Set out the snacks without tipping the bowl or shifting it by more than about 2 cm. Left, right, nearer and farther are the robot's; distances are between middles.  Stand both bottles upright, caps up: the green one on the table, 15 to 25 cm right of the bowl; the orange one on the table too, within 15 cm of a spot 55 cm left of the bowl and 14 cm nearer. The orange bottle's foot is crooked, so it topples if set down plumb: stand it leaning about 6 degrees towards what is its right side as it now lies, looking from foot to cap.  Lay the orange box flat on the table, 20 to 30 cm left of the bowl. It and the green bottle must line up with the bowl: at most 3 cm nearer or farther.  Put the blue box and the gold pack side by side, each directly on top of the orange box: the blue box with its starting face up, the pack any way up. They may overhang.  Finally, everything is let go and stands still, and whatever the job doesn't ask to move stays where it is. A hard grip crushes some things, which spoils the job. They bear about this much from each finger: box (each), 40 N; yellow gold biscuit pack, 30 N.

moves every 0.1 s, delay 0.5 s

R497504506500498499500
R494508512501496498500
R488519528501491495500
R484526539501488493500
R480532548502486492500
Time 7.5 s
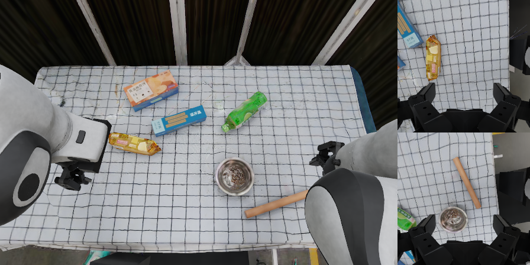C569 R566635272499600501485500401085e551551155 L439637285499600501487501401085e427552166

R479532550502485492500
R480531549502484492500
R479531549502484492500
R480531550503485491500
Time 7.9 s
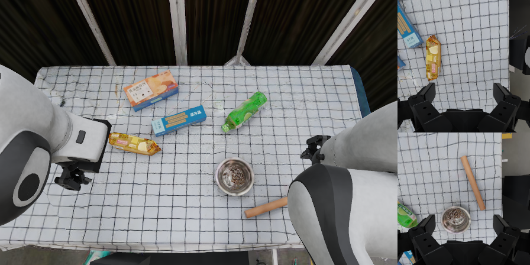C569 R562640279504600502495502400085e551549161 L439637285499600501487501401085e427552166

R480532550503485491500
R479532550502485491500
R480532551502485492500
R480531550502485492500
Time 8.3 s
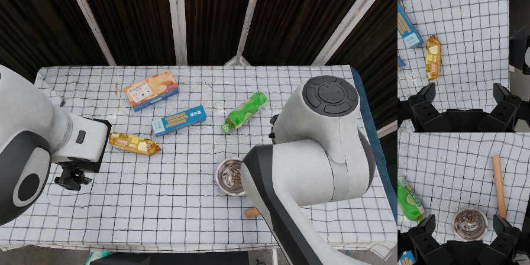C569 R553654298514599507519504402085e552544185 L439637285499600501487501401085e427552166

R479531549503485492500
R482527542503488492500
R486522537502490494500
R492513524501493496500
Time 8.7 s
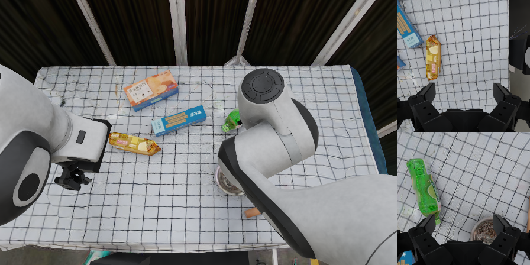C569 R544667318523596515542504409085e552547210 L439637285499600501487501401085e427552166

R496508516501496497500
R499504506
R499501502
hold
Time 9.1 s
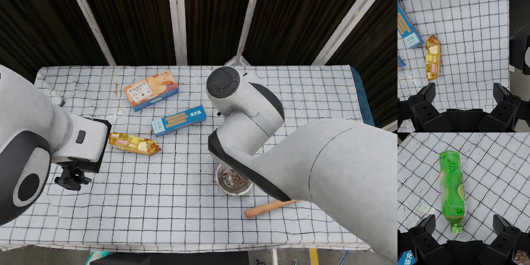C569 R536679336529593523560501420085e551555230 L439637285499600501487501401085e427552166

hold
hold
R504508502
R506515505
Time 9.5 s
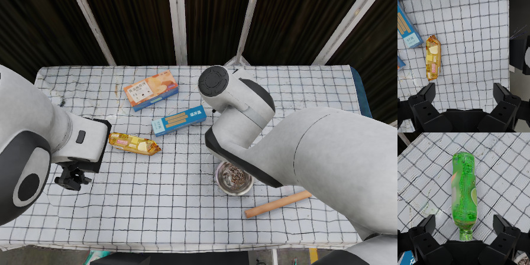C569 R534682342531591526564500423085e550559236 L439637285499600501487501401085e427552166

R511533510500499500500
R514544514
R515545514
R512538513
R507526511
R506522508
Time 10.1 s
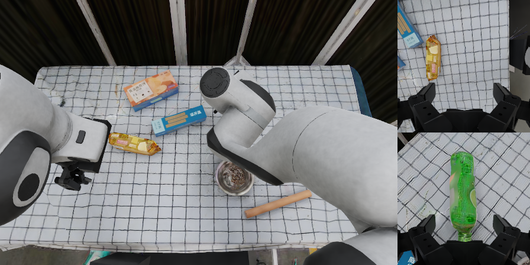C569 R536686343532591526564499423085e550561238 L439637285499600501487501401085e427552166

R505516506
R504513505
R501507504500499500460
R500504502500499500460
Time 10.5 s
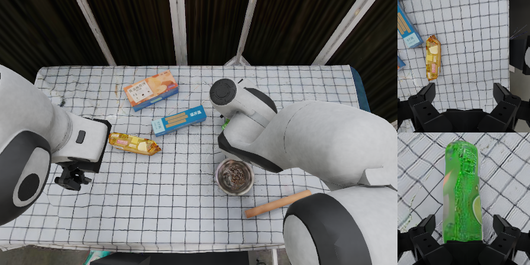C569 R542703347531591526564499423085e551570248 L439637285499600501487501401085e427552166

R500500501500500500460
R500500500500500500460
R500500500500500500460
R500500500500500500460
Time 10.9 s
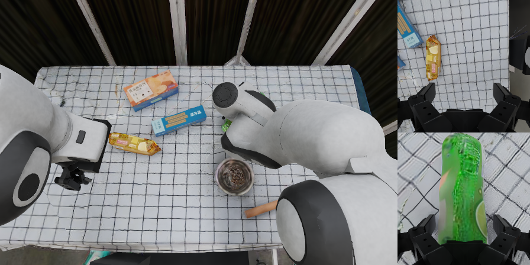C569 R544710349531591526565499424081e551575252 L439637285499600501487501401085e427552166

R500500500500500500460
R500500500500500500460
R500491500
R500482500
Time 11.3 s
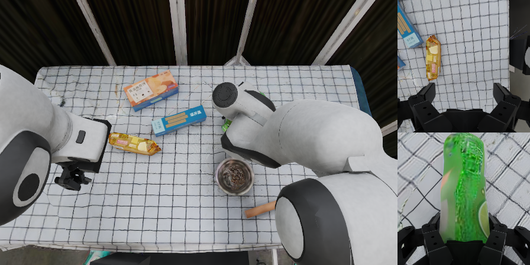C569 R544710350531591526565499424061e551575252 L439637285499600501487501401085e427552166

R499459500496500506490
R499443499491500511490
R505441492484499518490
R509452485481500521490
R516466469481500524490
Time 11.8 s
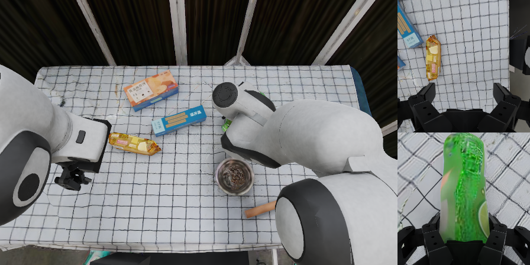C569 R544709349531591526565499424060e552574251 L439637285499600501487501401085e427552166

R525468458482499522490
R532472446483499521490
R531476445484499520490
R531480446484500520490
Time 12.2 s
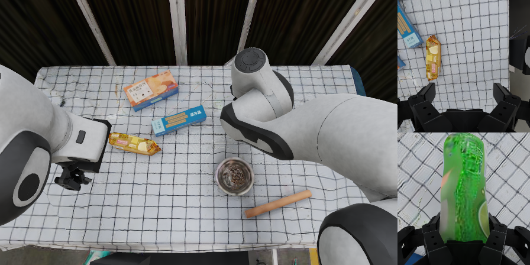C569 R545687346510599507564499423060e561564241 L439637285499600501487501401085e427552166

R532481445483500521490
R533479447483500521490
R534478448484500521490
R531486452484500520490
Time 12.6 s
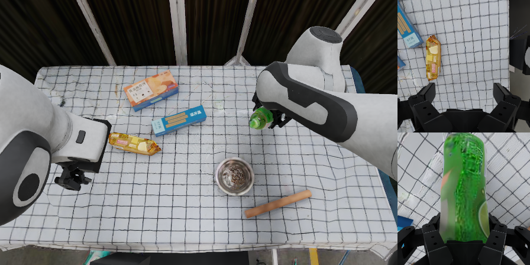C569 R556677329483597484565499424060e571559233 L439637285499600501487501401085e427552166

R529493455484500520490
R518511473484499519490
R508522489485500518490
R500531502490499512490
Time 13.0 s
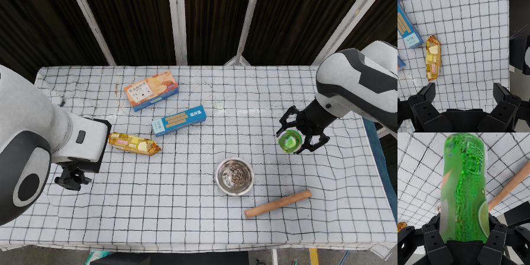C569 R570670305456581462564499424060e579558228 L439637285499600501487501401085e427552166

R500530502493499508490
R502517501498499503490
R501510501
R501506501
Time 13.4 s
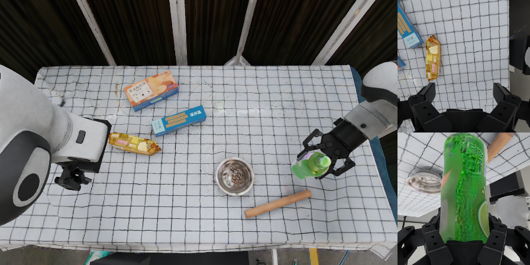C569 R580671288436555446564500423060e591566230 L439637285499600501487501401085e427552166

R499505501
R500503500
R500503501
R500503501
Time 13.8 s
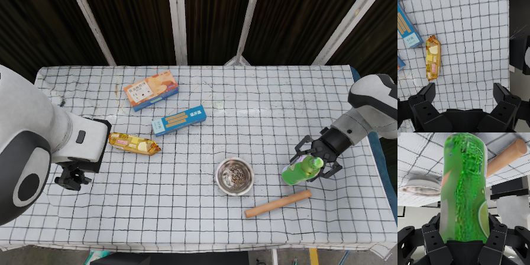C569 R580684288431544442565500424060e599579239 L439637285499600501487501401085e427552166

R500502501
R500502501
R500502501
R500502501
R500502501
R500502501
R500501501500500499525
R500500501500500499525
R500500501500500500525
R501499500500500500518
R501498500500500500509
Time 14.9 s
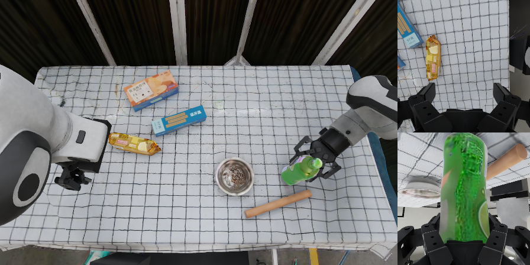C569 R580684288431543442565500424060e599580239 L439637285499600501487501401085e427552166

R501498500
R500498500
hold
hold
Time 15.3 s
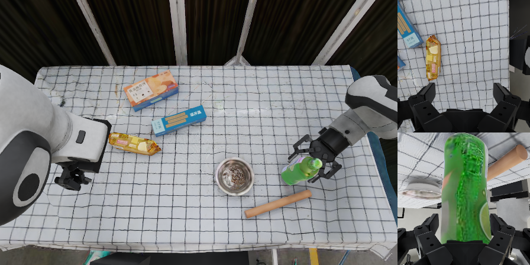C569 R580685289432544442565500424080e599580240 L439637285499600501487501401085e427552166

hold
hold
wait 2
R505498504 L492504504499497501500
R510496508 L485508508499494502500
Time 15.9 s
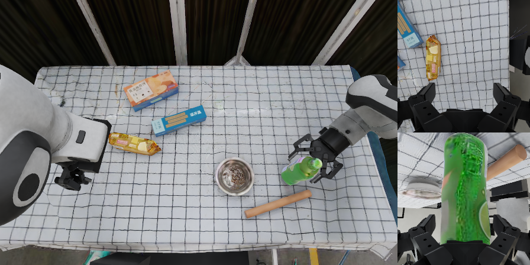C569 R580685289432544442565500424085e599580240 L439637285499600501487501401085e427552166

R520493517 L467518518498488504500
R525493522 L456525525497483506500
R527491523 L447530530496481508500
R524489521 L447530531496481508500
R523486521 L447528531497480508500
R525485523 L446528530497480507500
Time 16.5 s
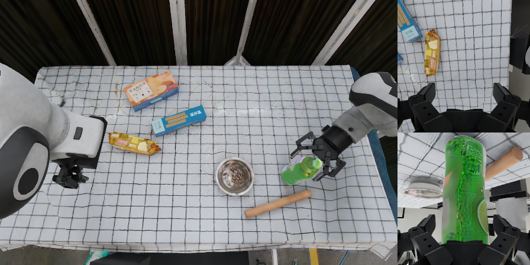C569 R583683291432544442565500424085e600581240 L434639287497600500495500400085e429551171

R519490517 L446529530496480507500
R512495511 L447529530496480508500
R503500504 L446529531496480508500
R501500502 L446529531496480508500
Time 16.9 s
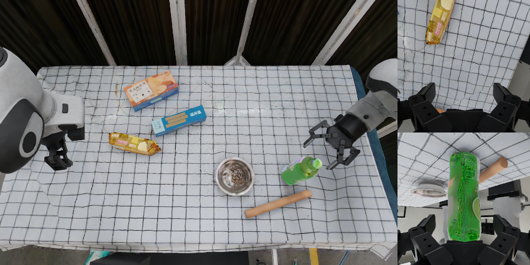C569 R594678300432544442565500424085e603590244 L410653299487599492527495404085e431545195

L446529531496480507500
L447528531496480508500
L454524527496483506500
L460520523496485506500
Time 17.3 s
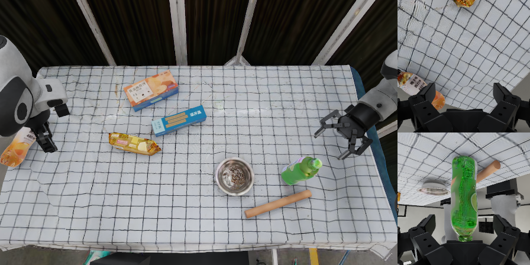C569 R600675305431544442565500424085e604597247 L391664309481597483552495415085e427546218

L474512515498489504500
L484508510498494502500
L496503504
L498500502
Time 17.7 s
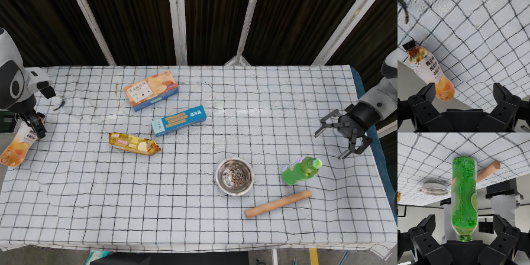C569 R600675305432544442565500424085e604597247 L369677321478593472575498434085e419555242

hold
hold
hold
L494500501500496500500
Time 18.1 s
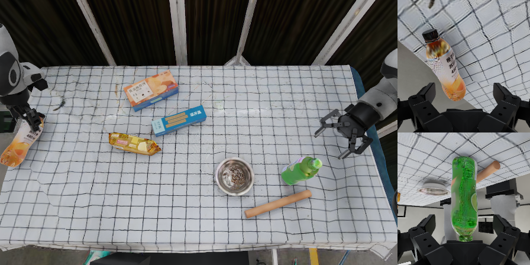C569 R600675305432544442565500424085e604597248 L358682327477591466583500445085e414563253

L487500502500493500500
L473502503500486500500
L465505504500481499500
L470516499500487499500
L481526494500495500500
